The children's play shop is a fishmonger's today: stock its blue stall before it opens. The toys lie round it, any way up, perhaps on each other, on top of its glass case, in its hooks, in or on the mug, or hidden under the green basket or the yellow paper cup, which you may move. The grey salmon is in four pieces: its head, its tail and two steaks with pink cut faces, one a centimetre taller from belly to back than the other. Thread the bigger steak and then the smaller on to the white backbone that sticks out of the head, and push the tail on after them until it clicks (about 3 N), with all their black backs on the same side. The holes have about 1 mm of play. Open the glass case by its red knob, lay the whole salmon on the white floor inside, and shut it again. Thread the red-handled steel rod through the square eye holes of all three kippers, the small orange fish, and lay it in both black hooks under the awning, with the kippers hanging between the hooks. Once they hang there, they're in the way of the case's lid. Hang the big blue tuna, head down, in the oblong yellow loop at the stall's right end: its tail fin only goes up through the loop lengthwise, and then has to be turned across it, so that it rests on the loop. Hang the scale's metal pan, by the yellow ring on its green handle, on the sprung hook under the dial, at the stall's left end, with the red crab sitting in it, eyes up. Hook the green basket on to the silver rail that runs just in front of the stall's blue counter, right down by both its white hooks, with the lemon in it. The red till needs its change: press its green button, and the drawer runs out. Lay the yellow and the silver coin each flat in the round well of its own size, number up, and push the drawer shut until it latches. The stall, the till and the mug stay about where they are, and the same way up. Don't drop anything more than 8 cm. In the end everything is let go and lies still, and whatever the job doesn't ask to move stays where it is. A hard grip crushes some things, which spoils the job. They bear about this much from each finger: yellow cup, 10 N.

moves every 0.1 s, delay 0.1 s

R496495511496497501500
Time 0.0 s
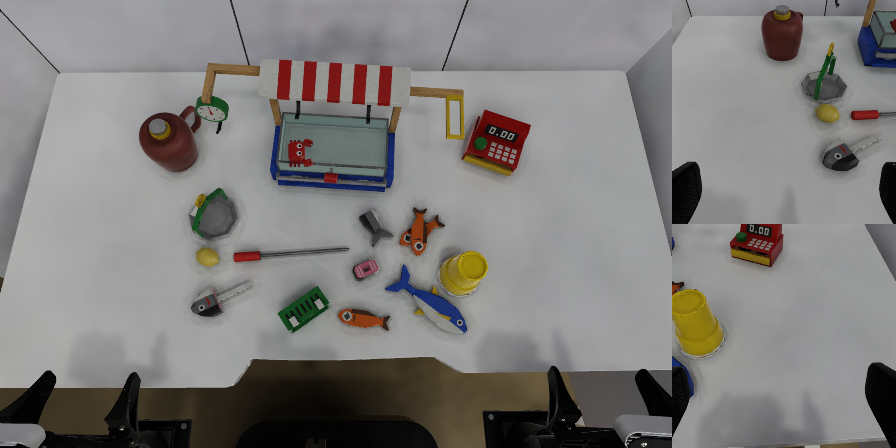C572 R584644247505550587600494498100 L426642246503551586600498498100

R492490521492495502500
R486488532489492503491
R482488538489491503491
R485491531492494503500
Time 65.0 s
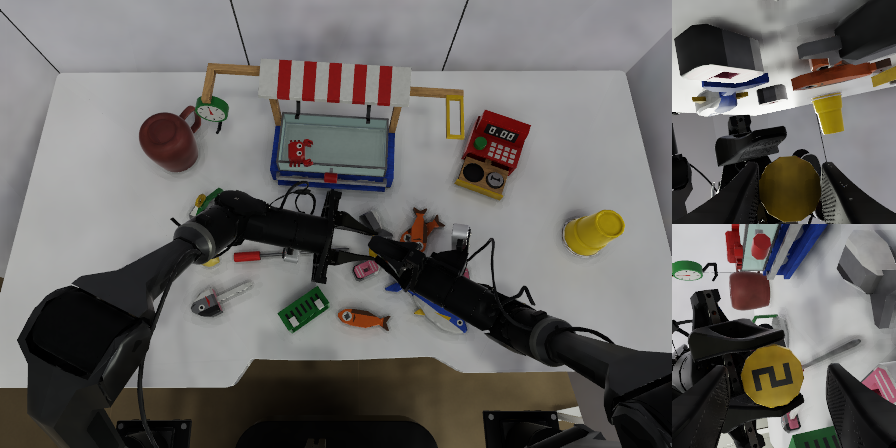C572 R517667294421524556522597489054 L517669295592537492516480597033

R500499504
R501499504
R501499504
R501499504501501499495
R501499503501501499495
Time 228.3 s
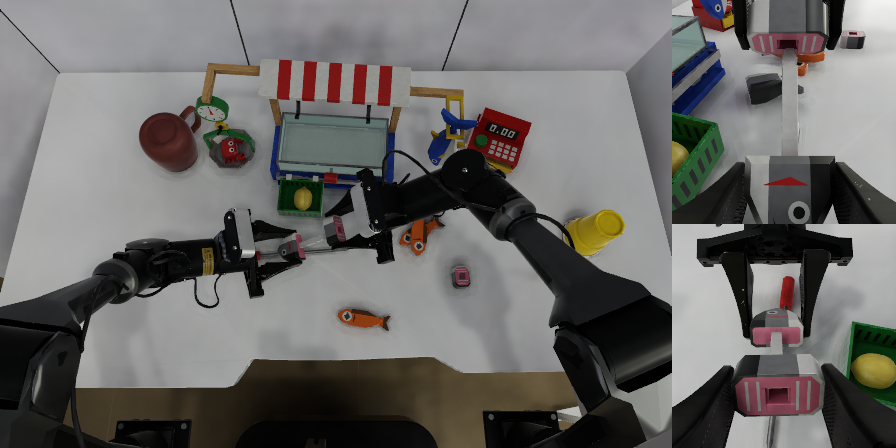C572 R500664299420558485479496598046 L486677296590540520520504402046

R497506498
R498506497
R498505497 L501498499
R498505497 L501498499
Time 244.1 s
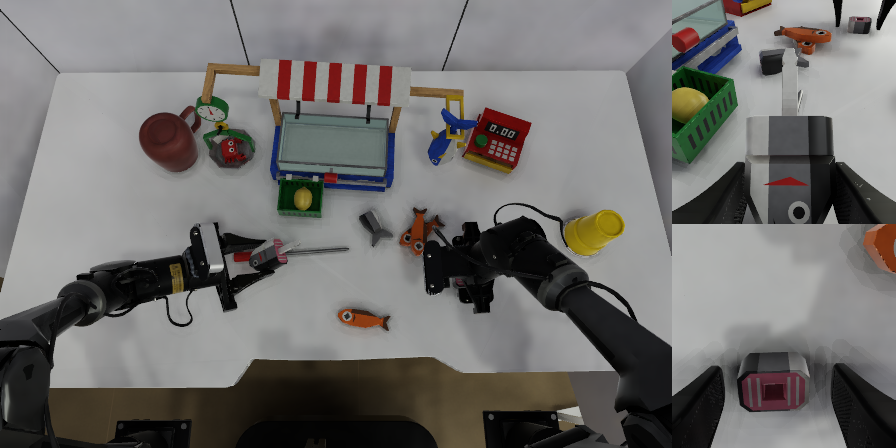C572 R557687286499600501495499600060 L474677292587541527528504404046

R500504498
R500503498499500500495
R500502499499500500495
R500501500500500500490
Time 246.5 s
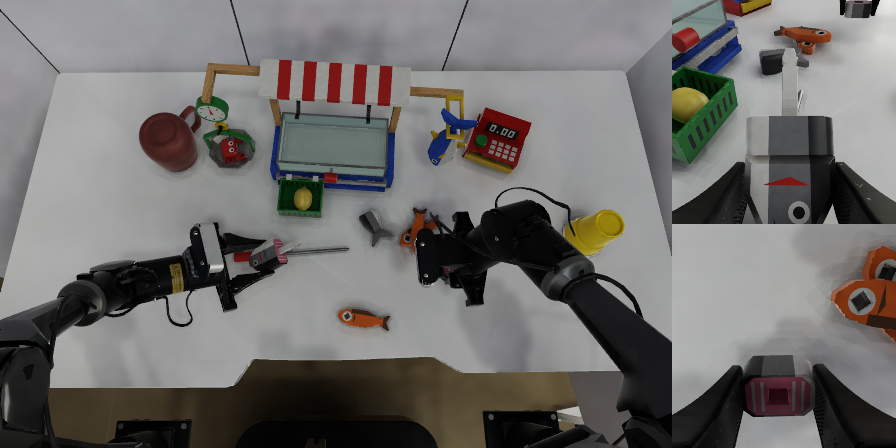C572 R546677288483599496492503600037 L474677292587541527528504404046

R463480501495494517500
R463482502495494517500
R460482504496494518500
R467484503497495515500
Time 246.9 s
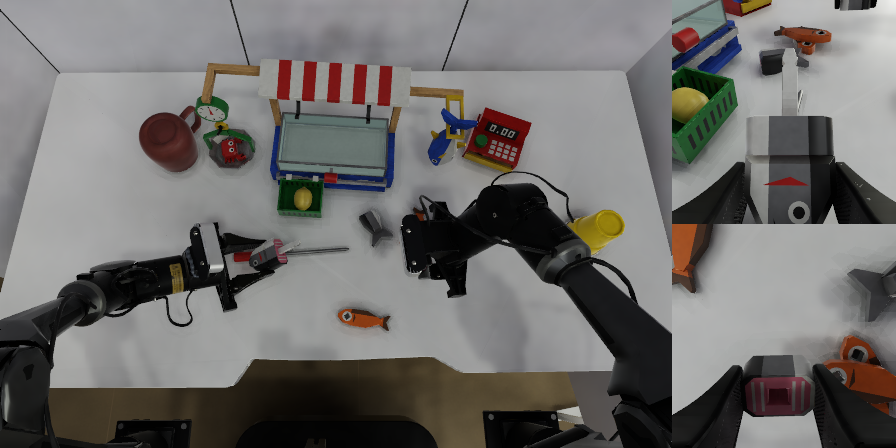C572 R534673289466593489486506599037 L474677292587541527528504404046

R464484505497495517500
R461484506497494519500
R465485506498495516500
R463485507499495517500
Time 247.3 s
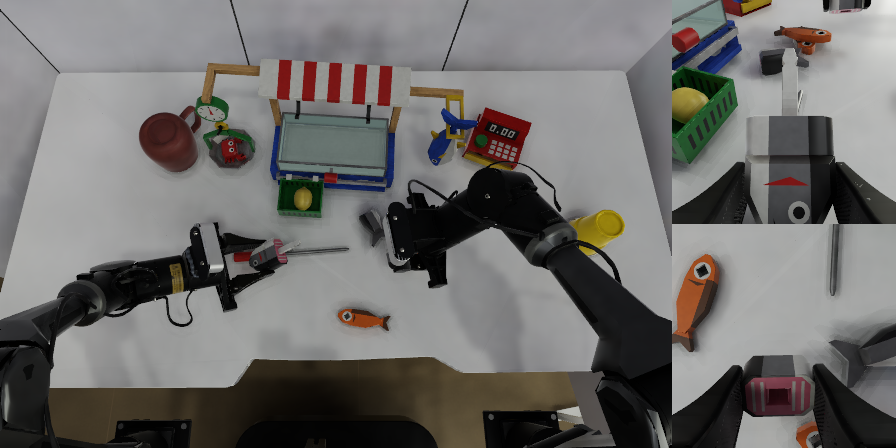C572 R524670291451586485482507598037 L474677292587541527528504404046

R460484508499494518500
R463486507499495517500
R460485507500495518500
R459485507500495518500
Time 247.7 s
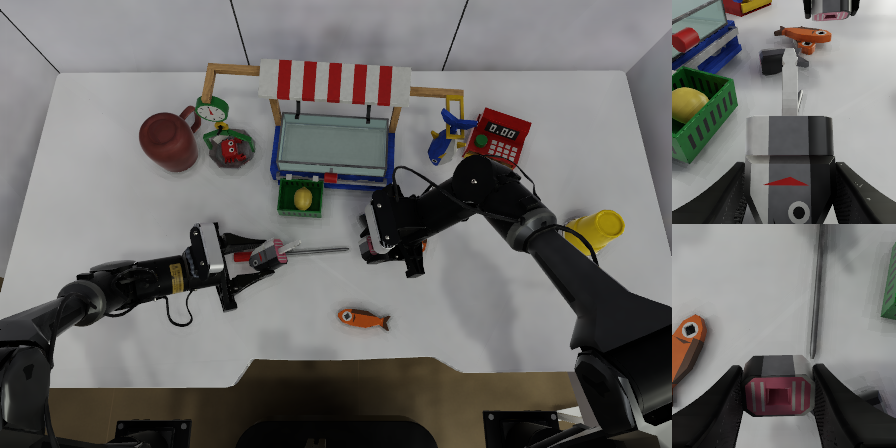C572 R513669294439577482477505597037 L474677292587541527528504404046

R459485507501495518500
R472487505501497512500
R476487504501497511500
R477487504502498510500
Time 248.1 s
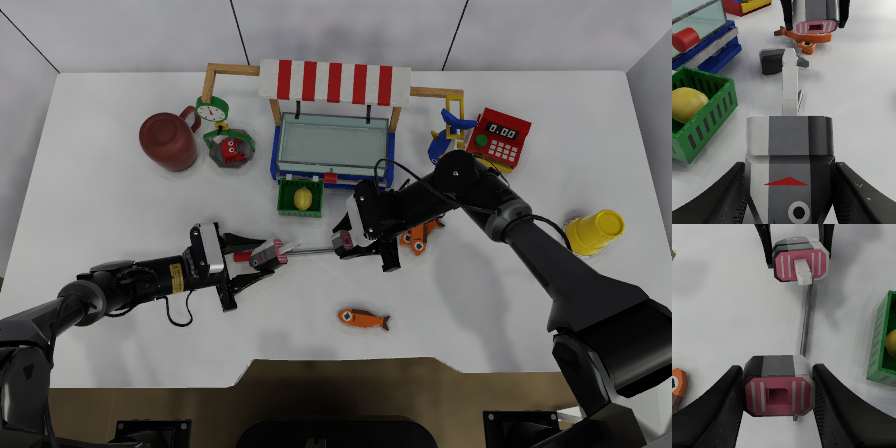C572 R503667295430568479474503596037 L474677292587541527528504404046

R477487504502498510500
R479488503502498509500
R482489504502498508500
R484489504502499507500
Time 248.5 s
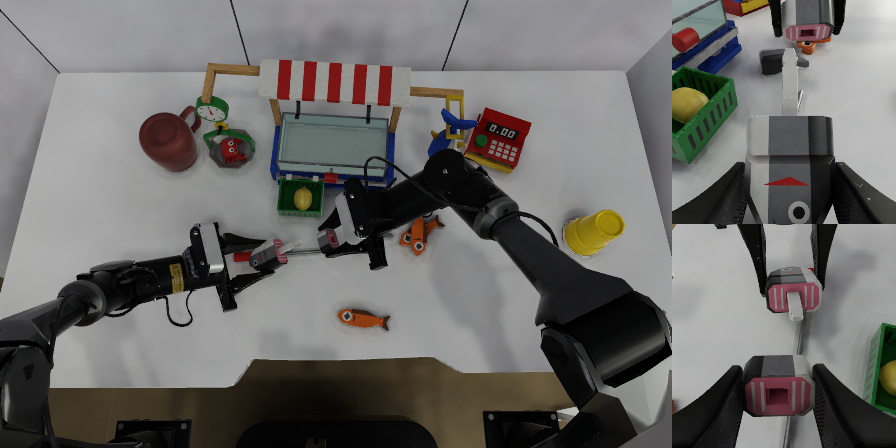C572 R497666296425562478472501596037 L474677292587541527528504404046

R486489504502499506500
R487489504502499506500
R487489504502499506500
R488490504502499506500
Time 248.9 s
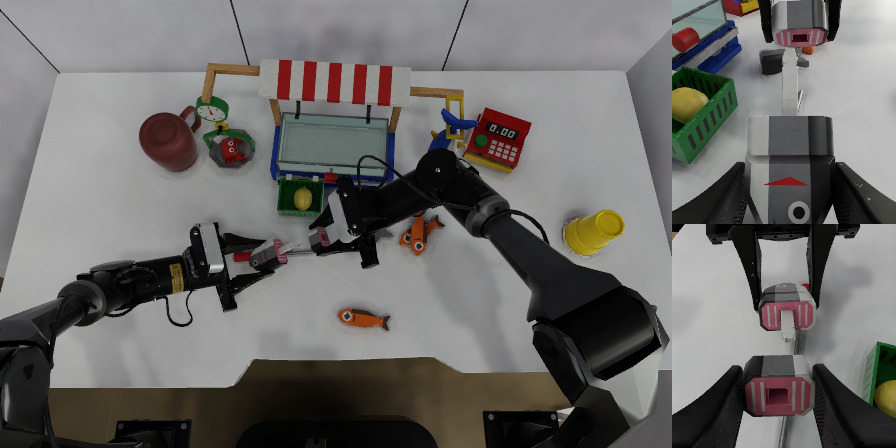C572 R494666296423560477471499596037 L474677292587541527528504404046

R491490503502499505500
R494490503502500504500
R495491502502500503500
R496491502502500503500
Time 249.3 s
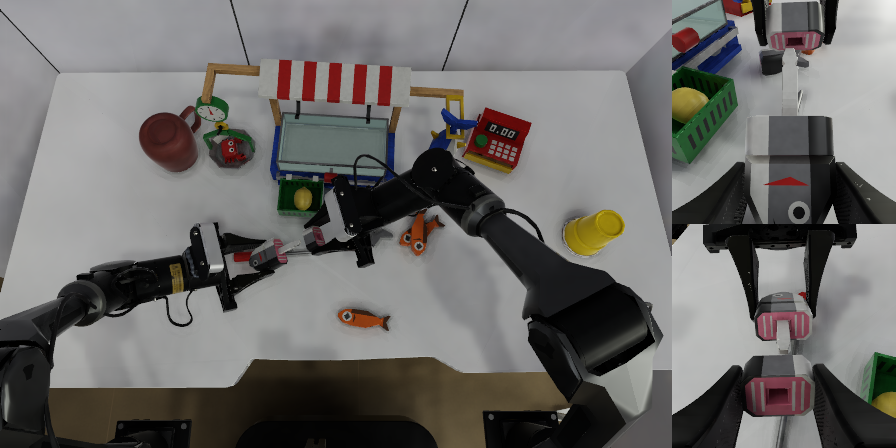C572 R492666296422558477471499596037 L474677292587541527528504404046

R496491502502500503500
R496491502502500503500
R497492501
R498494501
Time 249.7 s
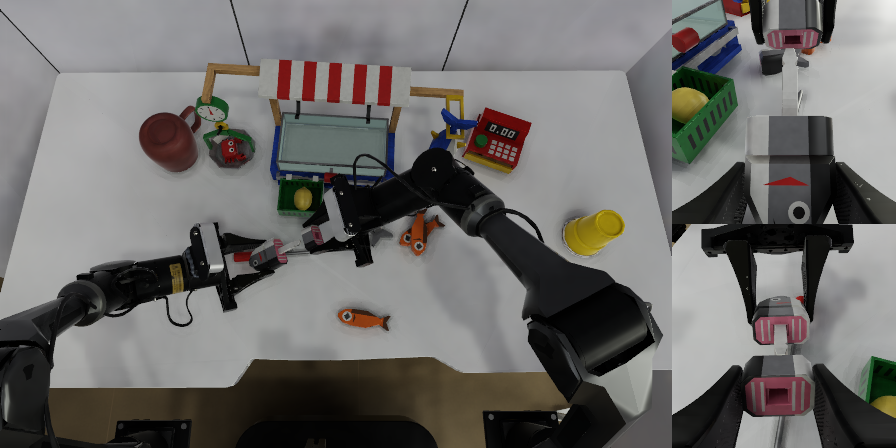C572 R492665297421557478471498596037 L474677292587541527528504404046

R499495501
R500496501
R500497500
hold
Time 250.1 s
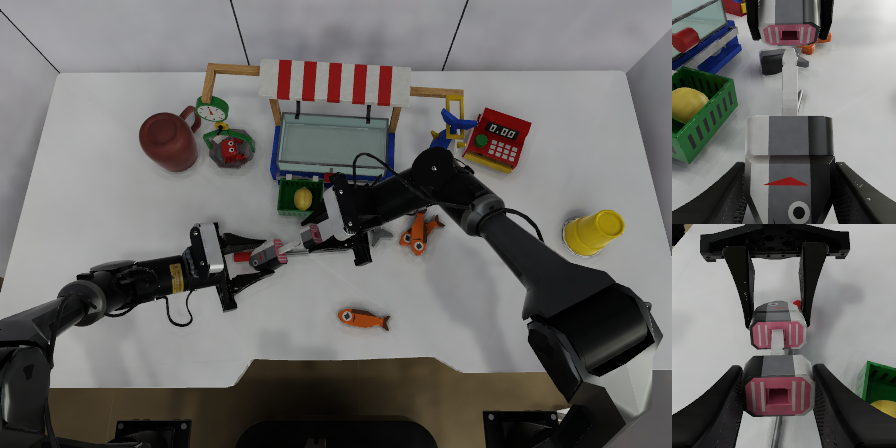C572 R491664297421557478471497596037 L474677292587541527528504404046

hold
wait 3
R498502499
R497503499
R495505498
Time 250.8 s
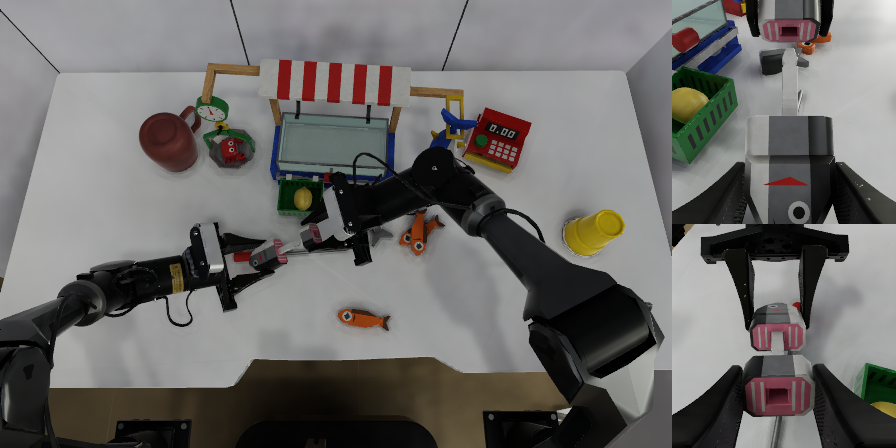C572 R491664297420556478471496596037 L474677292587541527528504404046

R495506498
R494507498
R494509498
R494510498
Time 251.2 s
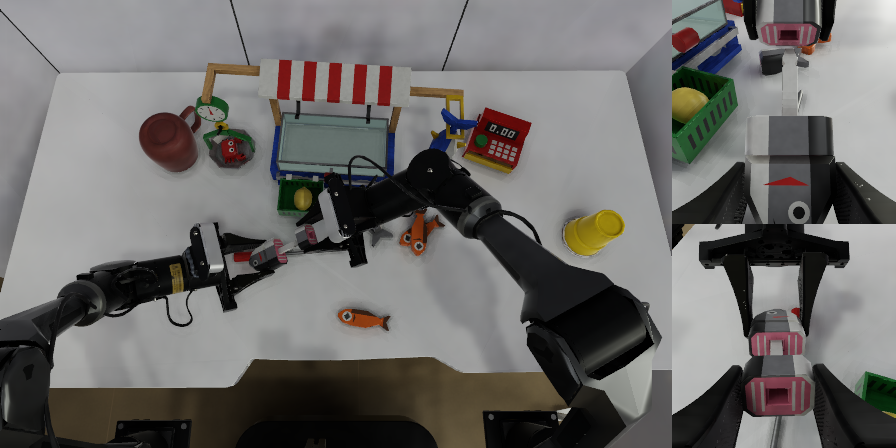C572 R489663296420556479471495596037 L474677292587541527528504404046

R495512498
R497511499
R499510499
R499510499
